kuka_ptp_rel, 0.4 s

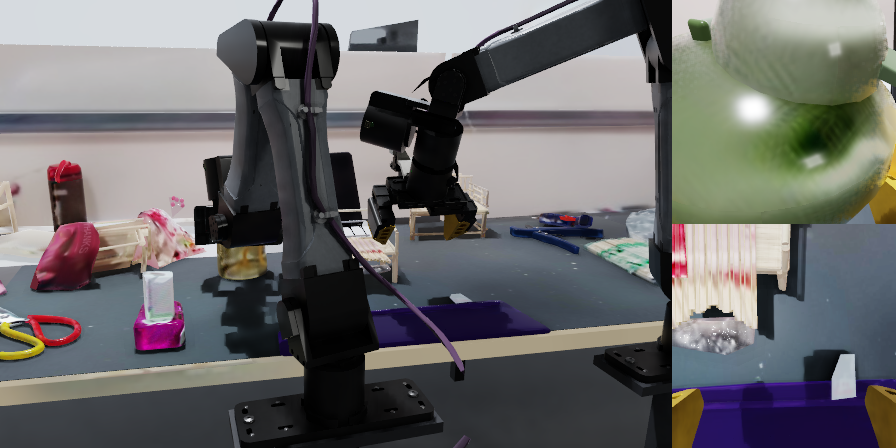R joints 57 98 75 -53 25 58, 254 32 115, 46 -5 -88, -7 -100 2, 92. L joints 13 108 37 56 24 5, 459 268 93, 95 -20 -23, -20 -98 2, 93. Camera -497 368 339, 93 -26 -25, -27 -96 0

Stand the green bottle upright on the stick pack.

R: PTP_REL {A1 -7.74, A2 -12.84, A3 -8.49, A4 2.91, A5 -2.36, A6 -12.34}
R: GRIP(93.0)
L: PTP_REL {A1 0.16, A2 0.06, A3 0.05, A4 0.24, A5 0.33, A6 0.09}
